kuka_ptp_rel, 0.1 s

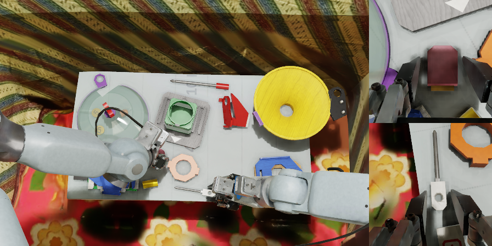R joints 7 42 -101 104 46 -7 -5, 283 -63 16, 5 57 -82, 100 -9 1, 30. L joints -17 -56 101 -105 -117 11 -39, 382 92 19, 26 -15 -95, -48 -88 1, 50. Camera 117 -5 1316, 27 2 -96, 7 -100 0

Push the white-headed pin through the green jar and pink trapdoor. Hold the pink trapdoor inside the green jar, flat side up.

R: GRIP(29.6)
L: PTP_REL {A1 0.05, A2 -0.05, A3 0.00, A4 0.10, A5 0.00, A6 -0.02, A7 0.01}
L: GRIP(49.7)
